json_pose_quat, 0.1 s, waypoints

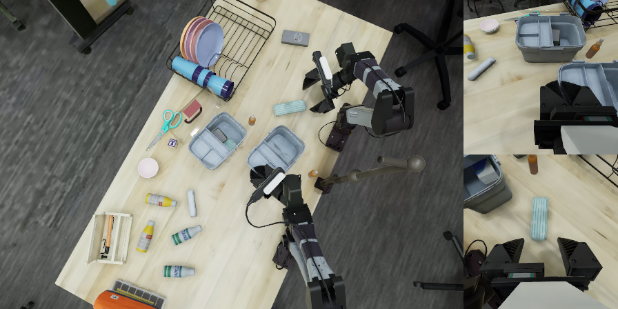R 177 -277 65, 48 46 -75, 67 -74 -2, 83. L 241 81 92, 82 -27 -51, -32 -95 -1, 4. Camera 239 257 1244, 9 -16 -98, -90 -45 -1
{"right": {"position": [0.177, -0.277, 0.065], "rotation": [0.137, -0.873, -0.334, -0.327], "gripper": 0.083}, "left": {"position": [0.241, 0.081, 0.092], "rotation": [0.074, 0.857, -0.142, 0.489], "gripper": 0.004}}

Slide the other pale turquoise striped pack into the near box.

{"right": {"position": [0.187, -0.269, 0.027], "rotation": [0.098, -0.884, -0.303, -0.341]}, "left": {"position": [0.242, 0.080, 0.093], "rotation": [0.077, 0.856, -0.143, 0.491], "gripper": 0.000}}
